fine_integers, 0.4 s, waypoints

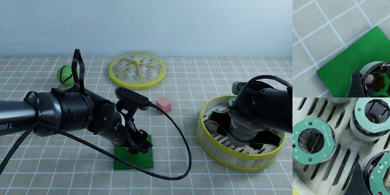R 365 -216 73, 41 -27 -87, -53 -85 1, 46. L 363 48 57, 39 -27 -88, -57 -82 -1, 46. Camera 11 20 514, 75 -1 -67, -1 -100 1
36528,-21629,7328,27884,-8006,7276,4624,36306,4805,5694,27829,-8725,7051,4621

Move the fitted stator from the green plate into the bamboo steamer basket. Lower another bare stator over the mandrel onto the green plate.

36943,-21296,5215,27952,-7922,7146,3536,36399,4788,4180,27878,-8729,6973,3492
